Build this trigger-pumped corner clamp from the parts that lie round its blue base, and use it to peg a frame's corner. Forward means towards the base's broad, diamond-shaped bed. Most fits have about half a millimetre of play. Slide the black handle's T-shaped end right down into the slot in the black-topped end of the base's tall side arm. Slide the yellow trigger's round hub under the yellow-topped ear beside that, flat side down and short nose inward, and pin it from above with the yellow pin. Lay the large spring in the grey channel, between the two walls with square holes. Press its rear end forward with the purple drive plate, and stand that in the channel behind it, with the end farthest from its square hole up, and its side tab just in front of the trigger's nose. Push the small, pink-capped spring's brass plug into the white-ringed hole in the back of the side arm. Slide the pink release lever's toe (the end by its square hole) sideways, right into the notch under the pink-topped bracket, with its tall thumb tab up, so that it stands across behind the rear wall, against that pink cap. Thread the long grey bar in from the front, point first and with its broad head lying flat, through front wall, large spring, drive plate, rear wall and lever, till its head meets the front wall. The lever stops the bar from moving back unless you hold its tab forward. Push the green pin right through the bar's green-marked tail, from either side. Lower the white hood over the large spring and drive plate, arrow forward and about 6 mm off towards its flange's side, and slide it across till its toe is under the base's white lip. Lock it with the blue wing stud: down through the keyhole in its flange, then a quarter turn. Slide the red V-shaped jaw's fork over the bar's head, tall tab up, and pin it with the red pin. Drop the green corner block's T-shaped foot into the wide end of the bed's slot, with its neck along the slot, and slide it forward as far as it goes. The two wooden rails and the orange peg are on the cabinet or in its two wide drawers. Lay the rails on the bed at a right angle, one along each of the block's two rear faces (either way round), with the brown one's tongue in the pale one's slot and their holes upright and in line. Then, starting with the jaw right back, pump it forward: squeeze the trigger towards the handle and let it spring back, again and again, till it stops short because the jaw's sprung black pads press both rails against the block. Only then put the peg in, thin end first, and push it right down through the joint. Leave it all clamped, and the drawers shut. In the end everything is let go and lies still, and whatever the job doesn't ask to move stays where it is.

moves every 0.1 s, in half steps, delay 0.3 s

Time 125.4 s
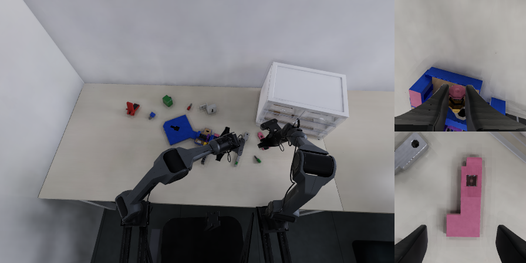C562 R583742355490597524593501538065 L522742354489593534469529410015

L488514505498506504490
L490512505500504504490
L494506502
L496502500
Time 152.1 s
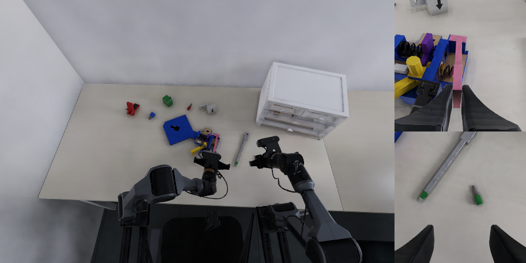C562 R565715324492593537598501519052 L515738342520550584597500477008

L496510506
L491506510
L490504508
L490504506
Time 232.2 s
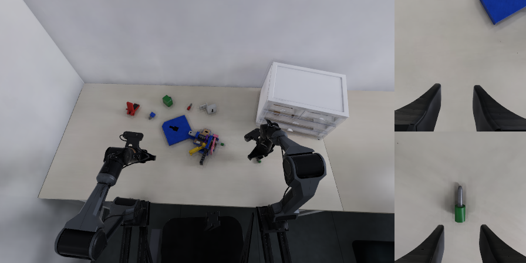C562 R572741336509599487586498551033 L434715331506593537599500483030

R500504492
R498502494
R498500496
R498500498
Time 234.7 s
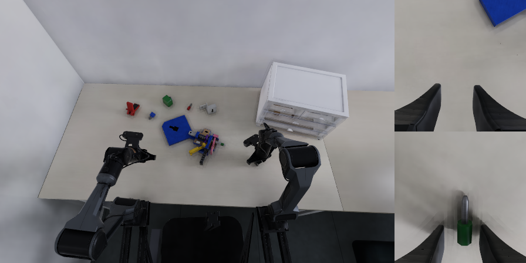C562 R573752333508598483587501550033 L434715331506593537599499484030

R502508498
R502508498
R502508498
R502508498502500498473
R502508498502500498473
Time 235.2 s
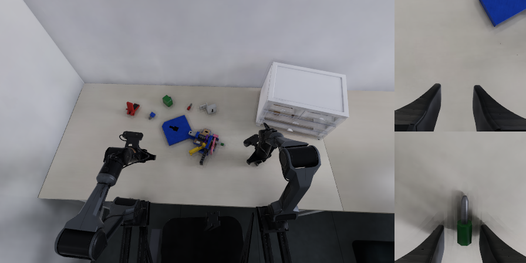C562 R573752333508598483587501549033 L434715331506593537599499484030

R500508496500500498486
R500504496500500498494
R500504494500500500494
R502504496500500500494
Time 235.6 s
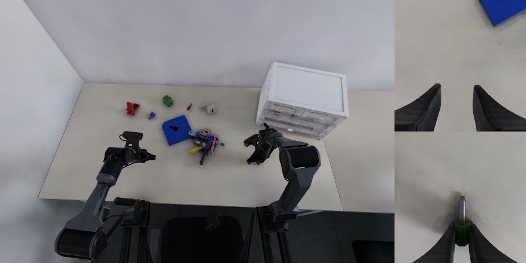C562 R573752333508598484587501549012 L434715331506593537599499484030

R502504496
R500506494
R500504496
R502504496
R500504494
R500504496
R500504496
R502504496
R500482494
R500460494
R484452503504506498490
R469450512506514498490
R443464523510524497490
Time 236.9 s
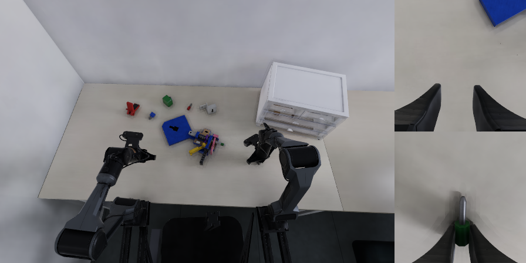C562 R573752333508598484587501549012 L434715331506593537599499484030

R423476528514530497490
R425484526512528497490
R423490522512530499490
R419494518510532501490
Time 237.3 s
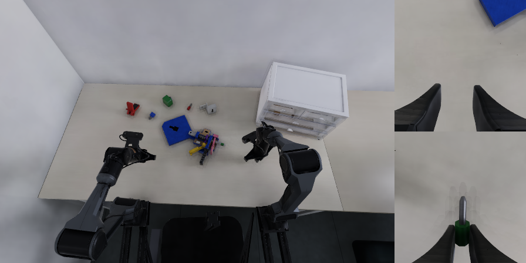C562 R570746334509598485590498544012 L434715331506593537599499484029

R419496514508532502490
R412496510510532501490
R410496507510532503490
R410496503510532503490
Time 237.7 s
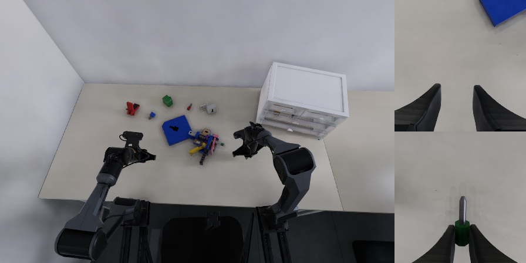C562 R556745338509599491596494527012 L434715331506593537599499484029

R408496501508534506490
R406496499508534506490
R416496496508532506490
R426496498508534508490
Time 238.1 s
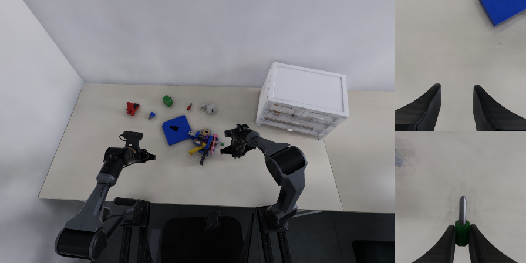C562 R542745339507600494599493511012 L434715331506593537599499484029

R436496501508534508490
R446496505506532506490
R455494514506536508490
R463494518506538508490
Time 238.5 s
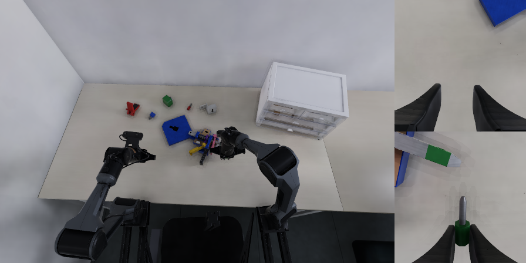C562 R531746337505600496600494495012 L434715331506593537599499484029

R473494515506530506490
R481498517504520506490
R487500519504514504490
R489502521504510504490
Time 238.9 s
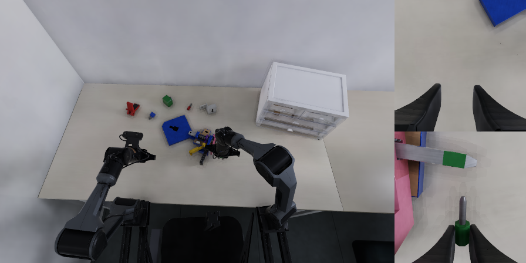C562 R525746338503600497597496476012 L434715331506593537599499484029

R491504522504510504490
R491504524504512504490
R493500520504510504490
R493496514504506504490
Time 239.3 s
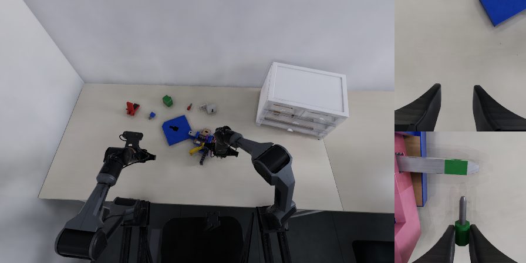C562 R523747340502600498594497466012 L434715331506593537599499484029

R493494510504504504490
R493494510504502504490
R492494508
R492494508
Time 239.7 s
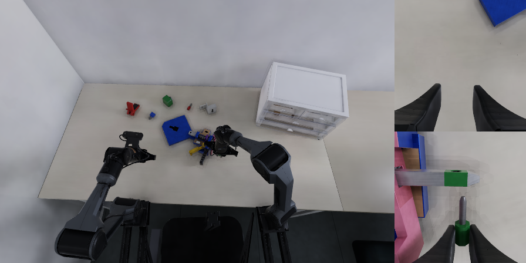C562 R523748342502600498593497463012 L434715331506593537599499484029

R494494508
R494496506
R496496502
R498498502
hold
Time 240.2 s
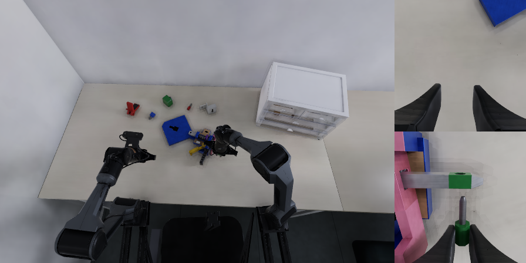C562 R523748343501600499593499462012 L434715331506593537599499484029

hold
R502498502
R502498504
R502498504
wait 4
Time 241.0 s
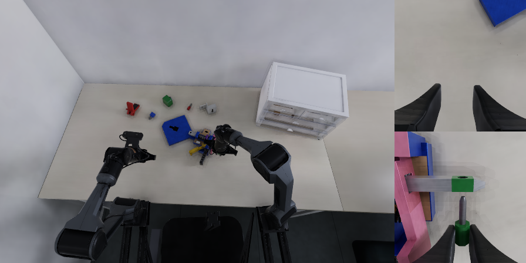C562 R522747344500600500592500461012 L434715331506593537599500484029

R502500502
R502500504
R504500504
R504500504
R504502504
R504502504
R504502506
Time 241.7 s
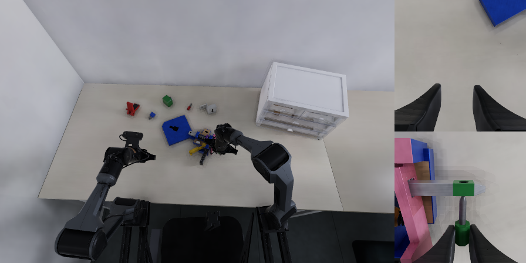C562 R522747345500600501592500461012 L434715331506593537599500484029

R506504508
R509502514
R509502516
R507500514
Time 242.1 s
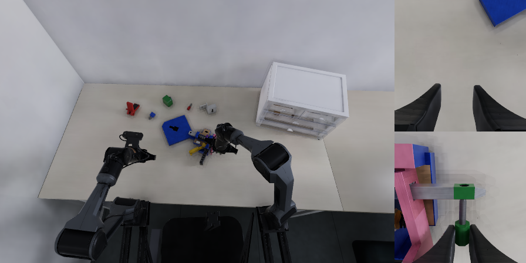C562 R522747345499600501592501460012 L434715331506593537599500484029

R507500514
R507500512
R507500512
R507500512
